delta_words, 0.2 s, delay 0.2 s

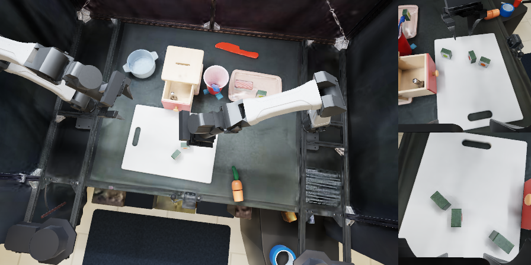R 13 856 186, -52 85 -3, -3 1 100, 51. L -238 744 260, 66 72 -21, -30 0 -95, 74. Camera 954, 1 97 23, 100 -1 0

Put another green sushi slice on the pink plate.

R left 15 down 13 near 10 tipaway 1 tipright 3 close 1 L right 0 tipaway 0 open 1
